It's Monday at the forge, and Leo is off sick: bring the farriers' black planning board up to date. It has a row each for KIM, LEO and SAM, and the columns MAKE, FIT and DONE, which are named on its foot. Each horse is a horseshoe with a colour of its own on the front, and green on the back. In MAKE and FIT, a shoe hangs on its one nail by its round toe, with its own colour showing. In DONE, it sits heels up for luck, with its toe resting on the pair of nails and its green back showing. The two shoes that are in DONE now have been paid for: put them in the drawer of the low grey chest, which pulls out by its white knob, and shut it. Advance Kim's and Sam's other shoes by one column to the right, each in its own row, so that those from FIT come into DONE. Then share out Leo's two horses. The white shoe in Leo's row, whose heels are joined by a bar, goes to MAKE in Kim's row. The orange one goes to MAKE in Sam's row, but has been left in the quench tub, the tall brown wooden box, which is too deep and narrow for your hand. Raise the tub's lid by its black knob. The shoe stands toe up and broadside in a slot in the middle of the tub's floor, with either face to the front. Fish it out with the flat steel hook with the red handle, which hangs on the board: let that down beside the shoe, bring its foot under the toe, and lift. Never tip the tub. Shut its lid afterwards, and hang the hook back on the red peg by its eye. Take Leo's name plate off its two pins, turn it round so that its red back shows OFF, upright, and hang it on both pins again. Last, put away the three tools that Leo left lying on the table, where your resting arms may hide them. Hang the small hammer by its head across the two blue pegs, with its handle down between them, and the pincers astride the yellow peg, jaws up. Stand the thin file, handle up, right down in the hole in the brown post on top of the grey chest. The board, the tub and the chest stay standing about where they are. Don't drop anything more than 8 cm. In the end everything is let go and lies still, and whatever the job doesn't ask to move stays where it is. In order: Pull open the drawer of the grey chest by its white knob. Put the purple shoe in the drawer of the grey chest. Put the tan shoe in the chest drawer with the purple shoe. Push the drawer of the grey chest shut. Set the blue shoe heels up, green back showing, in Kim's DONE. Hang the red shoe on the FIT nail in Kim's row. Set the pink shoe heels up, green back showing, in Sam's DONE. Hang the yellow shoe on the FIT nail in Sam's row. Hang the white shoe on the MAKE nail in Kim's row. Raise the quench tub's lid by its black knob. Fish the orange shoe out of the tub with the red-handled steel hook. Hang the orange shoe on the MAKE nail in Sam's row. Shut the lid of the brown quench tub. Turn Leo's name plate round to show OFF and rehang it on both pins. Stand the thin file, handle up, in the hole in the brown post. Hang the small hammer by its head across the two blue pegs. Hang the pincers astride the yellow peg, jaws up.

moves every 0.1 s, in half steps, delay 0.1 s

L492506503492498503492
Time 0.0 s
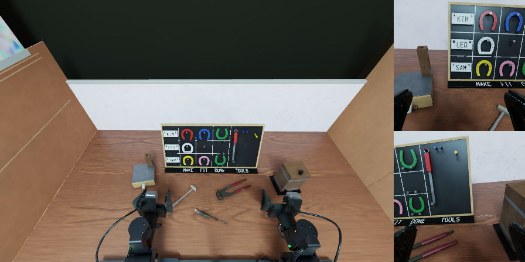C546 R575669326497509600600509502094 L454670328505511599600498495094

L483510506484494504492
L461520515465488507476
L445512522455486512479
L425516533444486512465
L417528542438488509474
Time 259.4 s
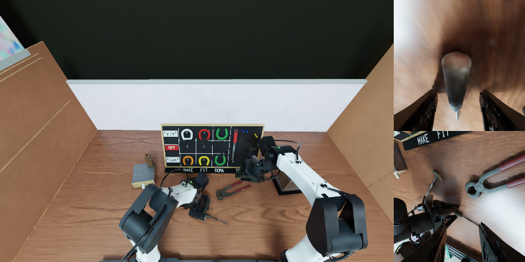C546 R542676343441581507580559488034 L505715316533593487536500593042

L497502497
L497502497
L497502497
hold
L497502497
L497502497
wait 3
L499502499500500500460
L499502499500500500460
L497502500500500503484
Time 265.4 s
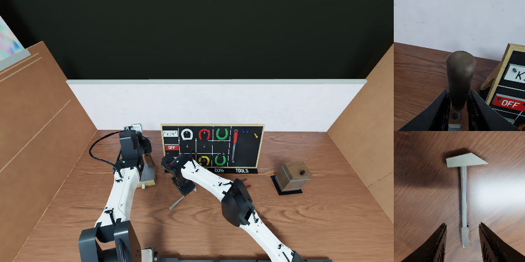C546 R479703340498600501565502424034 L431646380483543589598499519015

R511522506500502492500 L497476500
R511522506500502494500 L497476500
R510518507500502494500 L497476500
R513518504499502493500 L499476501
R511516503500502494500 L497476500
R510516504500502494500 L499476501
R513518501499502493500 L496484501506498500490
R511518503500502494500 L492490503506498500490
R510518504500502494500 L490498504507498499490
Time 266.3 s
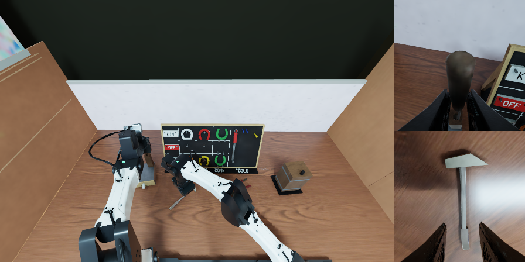C546 R479703340498600501565502424034 L430646380483543589598500519015

R513518501499502493500 L489510503
R513516501499502493500 L494520500
R511516503500502494500 L499522499
R510516504500502494500 L500518500
R513516501499502493500 L500516500
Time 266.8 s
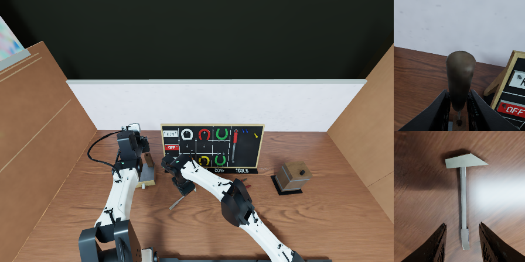C546 R479704340498600501565502424034 L428645380481539590598500520015

R511516503499502493500 L500516500
R510516504500502494500 L501516499
R510516504500502494500 L503516500
R510516504500502494500 L503512500
R510516504500502494500 L501512501
R510516504500502494500 L501510501
R511516503500502494500 L503510500
R513516504500502494500 L503510500
R513516504499502493500 L503510500
R513516501499502493500 L501510501
R510516504500502494500 L503510500
R510516504500502494500 L503510500
R510516504500502494500 L501510501
R510516504500502494500 L501508501
R511516503500502494500 L501508501
R511516503500502494500 L503508500
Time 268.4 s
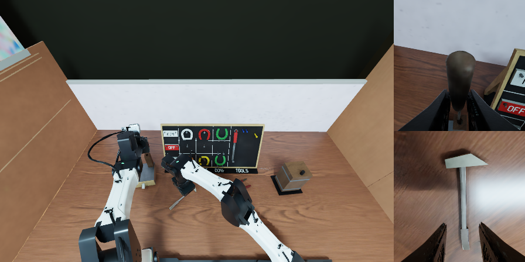C546 R479704340498600501565502424034 L428646380481540590598500521015

R513516501499502493500 L503506500
R513516501499502493500 L503506500
R511516503500502494500 L501506501
R510516504500502494500 L501506501
R511516503499502493500 L503506500
R511516503500502494500 L504512504
R509516506500502494500 L506516506497502497490
R511516503499502493500 L506522506496504496490
R510516504500502494500 L506524506496504496490
R509516506500502494500 L507518504496504496490
R510516504500502494500 L506514503
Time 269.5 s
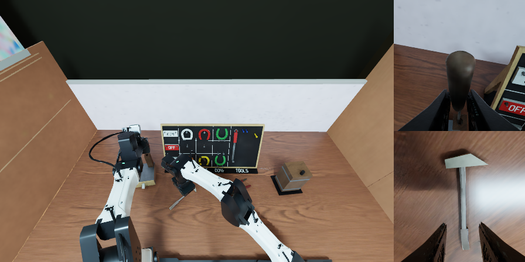C546 R479704340498600501565502424034 L428648381482541589598500520015

R509516506500502494500 L506508503
R510516504500502494500 L507506501
R509516506500502494500 L506506500
R509516506500502494500 L504506501
R509516506500502494500 L506506503
R509516506500502494500 L504506501
R509516506500502494500 L506506500
R507514504 L506506500
R506508503 L504506501
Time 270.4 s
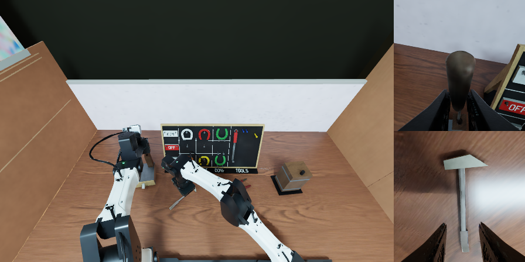C546 R479705340500600500565500424034 L428648381482541589598499520015

R503502503 L504506501
R503498503 L506506500
L506506500
L506506500
L506506500
L504506501
L504506501
L504506501
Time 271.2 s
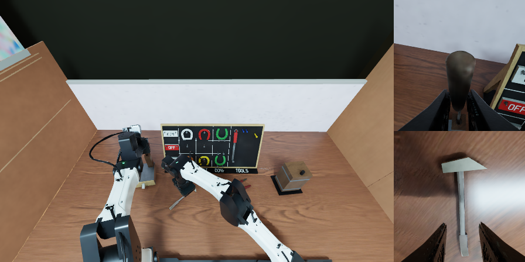C546 R480706340501600501565500424034 L428648381483541589598499519015

L503506500
L503506500
L503506500
L503506500
L503504500
L503504500
L501512501496500499490
L500522503
L500528506493500499490
L500532506491500497490
L500526506494500497490
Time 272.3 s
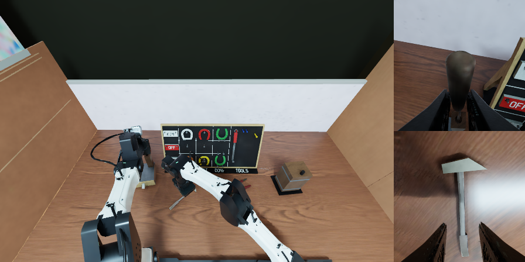C546 R480706340501600501564500424034 L428651381483544588598499519015

L499526504494500497490
L501530499500500500490
L501536496504500501490
L501540490509498503490
L503540489511498503490
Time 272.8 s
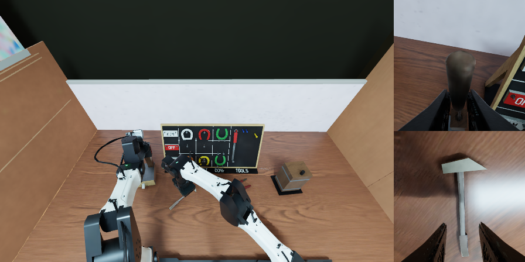C546 R480706340501600501564500424034 L428658382484544588598499519015

L501538490507498501490
L501532493
L501528499
L500530500
L500534500
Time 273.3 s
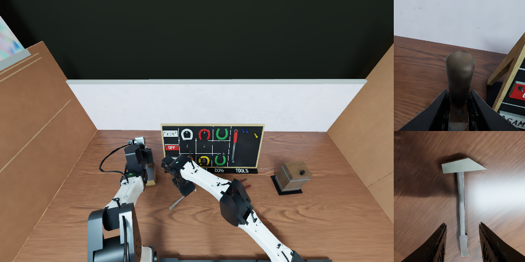C546 R480706340501600501564500424034 L428666380483540590598499519015

L500534500
L500532500
L500528500
L500518500
L501508501
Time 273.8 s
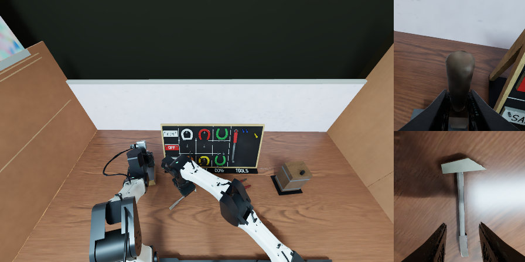C546 R480706340501600501564500424034 L428672380483540590598499519015

hold
hold
R500516503501498501500 L501502501500498500527
R501532504501496501500 L501502501500498500527
R503538506 L503492489500498500519
R501530507501494501500 L505482474
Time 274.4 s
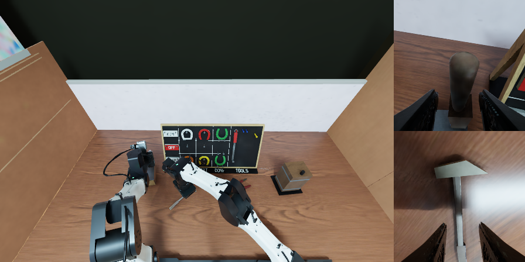C546 R480711340502600500564498424034 L428673380483540590598499519041

R500522508503494503500 L511458449
R500520508501494501500 L515428431
R501508507 L520408414513498504500
R500500508 L520408402517498505500
R499500507 L524424384520498505500
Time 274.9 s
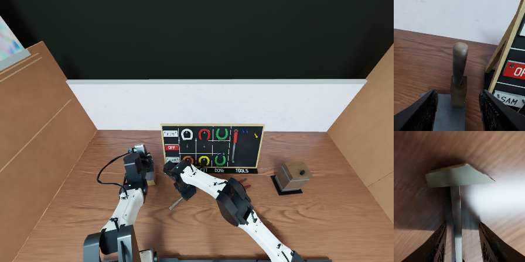C546 R481716340502600500566498425034 L431665367483540590598499519041

R499502507 L526436374521498507500
R499502507 L526456368523496508500
R499500507 L524472370523496508500
R500500506 L519496387521496507500
R499500507 L515508405518496507500
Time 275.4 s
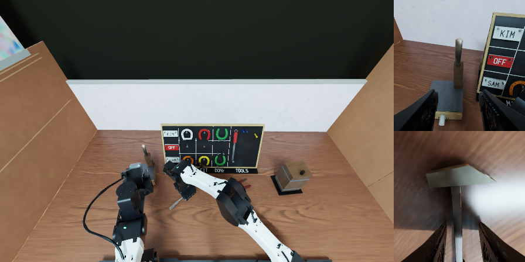C546 R481716340502600500566498425034 L437654339481525595598500520041

R499502507 L511514435514496506500
R499500507 L505516455510498504500
R499500507 L503508477506498503500
R499500507 L503504489
R499500507 L500502494
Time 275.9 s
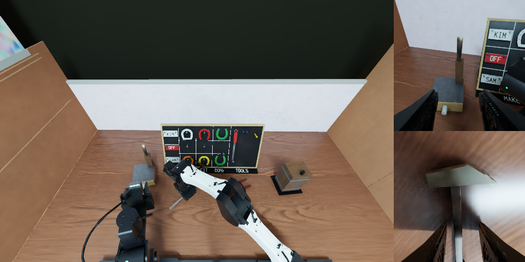C546 R481716340502600500566498425034 L439656328480515597598500521041

R499500507 L499502496
R499500507 L500504497
R499500507 L500504497
R500500506 L500504497
R499500504 L500502497
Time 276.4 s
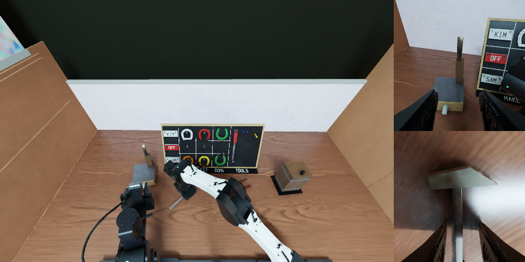C546 R481716340502600500566499425034 L439656328479515597598500521041

L500500497
L500500497
hold
hold
L500500497
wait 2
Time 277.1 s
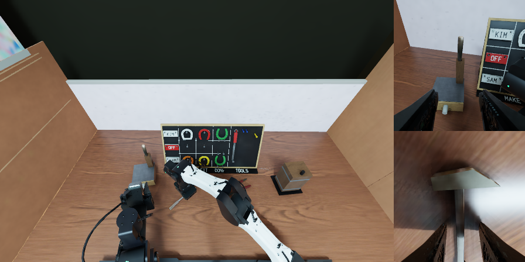C546 R481716341502600500567499426034 L439656328479515597598500521041

hold
hold
hold
R499500501501500501466
R500500500501500501466
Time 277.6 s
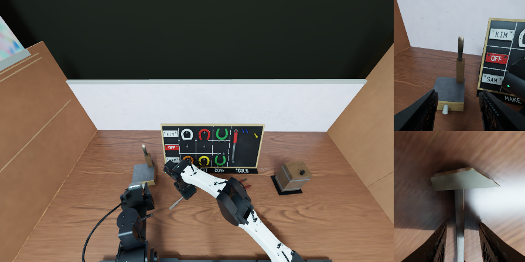C546 R481716341502600500567499426034 L439656327479515596598500522041

R501500499500500500489
R504500496499500499493
R504500496499500499493
R504500496499500499493
R503474497
R503448497501500501493
R510422496504502504493
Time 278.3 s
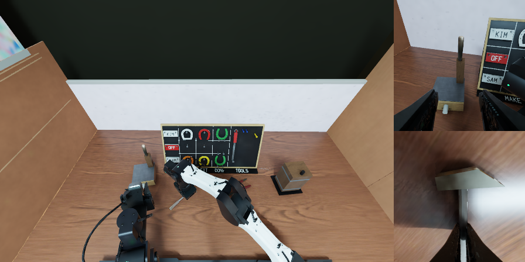C546 R481715341502600500567499426007 L439656327479515596598500522041

R523402491506502506493
R535382495513494510493
R544380504520486514493
R556386538535470515493
R567392566548458517493
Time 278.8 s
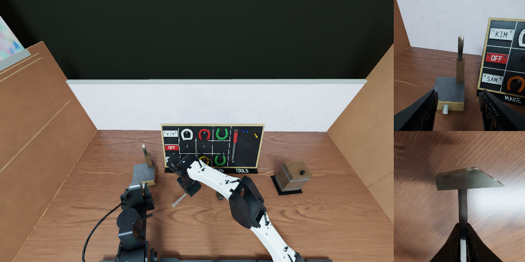C546 R486701339499600504568504427007 L439656327479515596598501522041

R584392580559452508493
R598390577565452499493
R608398573568454491493
R612406571568456482493
R622422567568462471493
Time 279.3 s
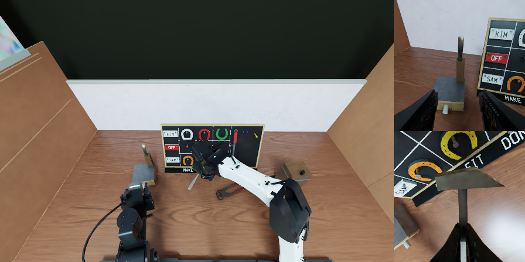C546 R502678358480587545581540457007 L439656327479515596598501522041

R626432565566466464493
R631440558562472454493
R635444554560478450493
R638444543557484444493
R640446534553488440493
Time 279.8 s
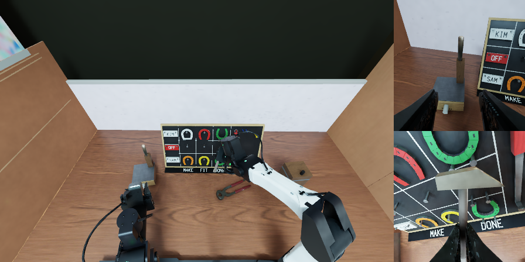C546 R528665374485561578592537489007 L439656327479515596598501522041

R637448526547494437493
R635452520545498435493
R594480533529498447493
R556508549515498462493
R519524549503496477493
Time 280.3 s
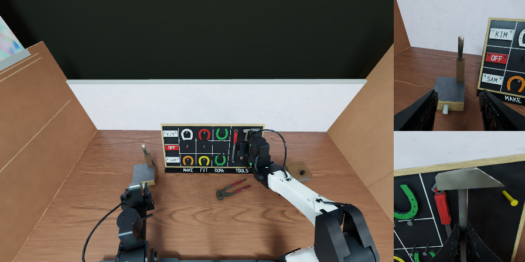C546 R555654383502535594600508495007 L439656327479515596598501522041

R500538545496494487493
R492508531501494496493
R490482521507494499493
R489474514507494501493
R489478514506494503493
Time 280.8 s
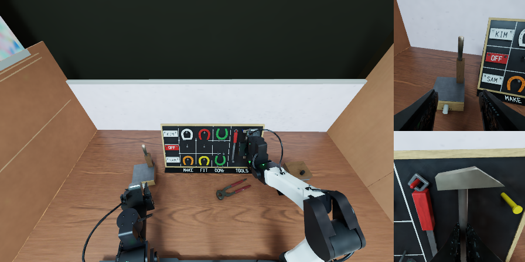C546 R558661388505537593600499495007 L439656327479515596598501522041

R489480511506494503493
R489482511506494503493
R489482511506494503493
R489484511506494503493
R489484511504494504493
R489486511504494504493
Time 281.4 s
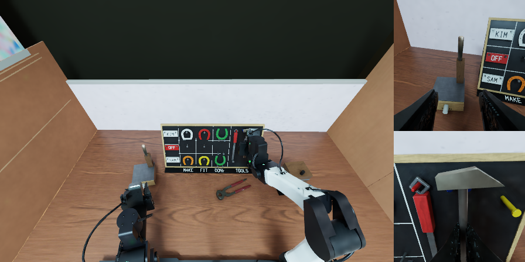C546 R558661388505536593600499496007 L439656327479515596598501522041

R489486511504494504493
R489486511503494503493
R487486510503496503493
R489484511504496504493
R487486510503494503493
R487488510503494503493
R487486510503494503493
R487488510503494503493
R487488510503494503493
R487488510503494503493
R487488510503494503493
R487486510503494503493
R489490509503496503493
R493496504
R494500503
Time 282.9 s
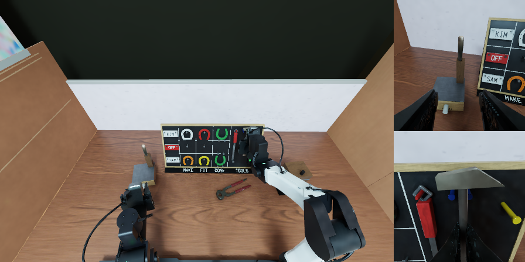C546 R557659389504535594600500496007 L439656327479515596598501522041

R494500503
R493504513
R493508524
R495510528
R497508525
R500524517499498501493
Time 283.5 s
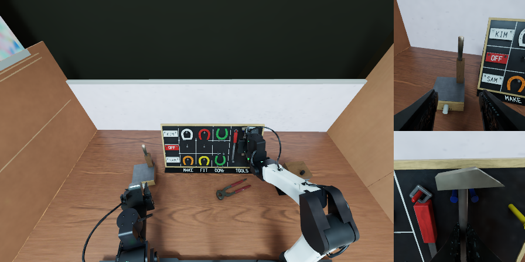C546 R557661392503536593600500497007 L439656327479515596598501522041

R502542510496498499493
R501546504
R500546497
R500522500499498501493
R500506503500498500493
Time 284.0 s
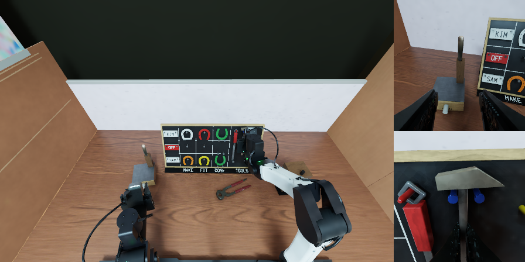C546 R557665395503535594600500497007 L439656327479515596598501522041

R500504503
hold
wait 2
R499502501500500500525
R499500501501500501525
R500500500500500500518
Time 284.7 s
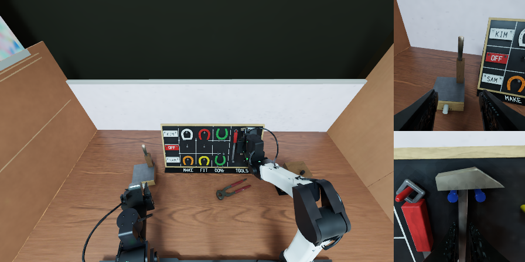C546 R556665395503534594600500497022 L439656327479515596598501522041

hold
R500504500
R500504500
R498494476
R497486452
R494482427496498496500
R491478410496494496500
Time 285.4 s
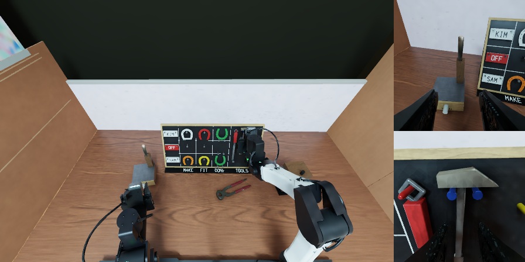C546 R557664393503535594600500497032 L439656327479515596598501522041

R482500432486486480500
R483532458476480465500
R473566473467468451509
R459572482466458444509
R449570481463450441511
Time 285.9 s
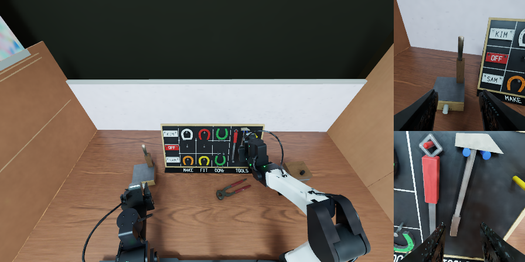C546 R556668383501549587598483509038 L439656327479515596598501522041

R447572474460444441507
R450562468463438444510
R453556465466436447508
R454554458466432452511
R454554452464430454507
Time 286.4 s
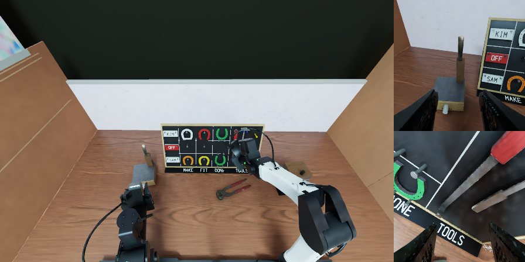C546 R549682377496574567577459549056 L439656327479515596598501522041

R457550447463426458510
R457546444463424461508
R461540440463422466510
R463536435464420471506
R465532430463418475500
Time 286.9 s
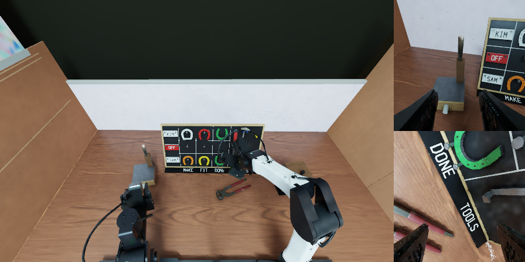C546 R544691365494592540536465587072 L439656327479515596598501522041

R467528425462418479500
R468524427460418483500
R470520425462420488500
R473530437467430493500
R477540444472442497500
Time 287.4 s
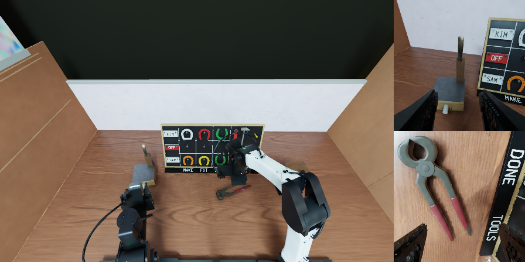C546 R540695352495599510487490599073 L439656327479515596598501522041

R483546461480460500500
R488548472487476502500
R491534475490486502500
R497530469490492499500
R497526466487494499500
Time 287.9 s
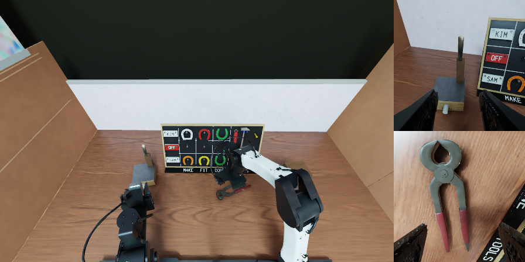C546 R538700349494600503468495595073 L439656327479515596598501522041

R498524467489496497500
R498522467489496497500
R498522467489496497500
R498522467489496497500
R498522467489496497500
R498522467489496497500
R500518475490498499500
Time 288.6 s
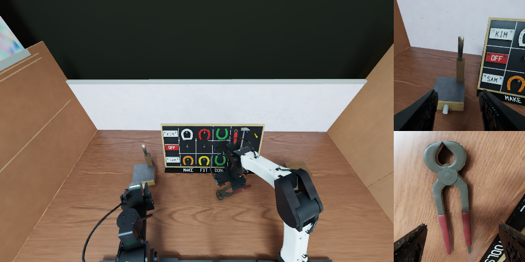C546 R538701348494600501467497594073 L439656327479515596598501522041

R500512486494500500500
R500506492
R501504493
R501502493
R500502494
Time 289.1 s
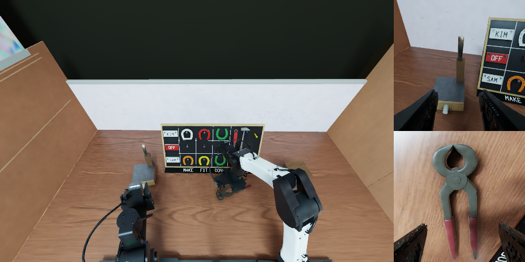C546 R538703346495600499466500594073 L439656327479515596598501522041

R500502494
R500502494
R500502494
R500500497
hold
R500512497497498500500
R501526499497494500500
R503544500497492500500
R504556499499490499500
R506550497499492499500
R507540496499492499500
R507528499
